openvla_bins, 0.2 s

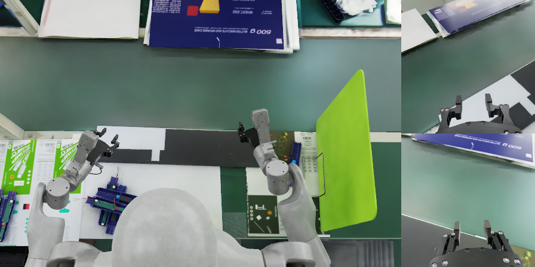R 154 -29 1191, -22 -59 78, 96 -28 5, 37. L -297 8 1189, 38 -63 68, 88 47 -5, 37. Camera 1277, 1 -33 -94

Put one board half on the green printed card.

116 136 129 139 127 108 134 115 153 127 113 124 178 133
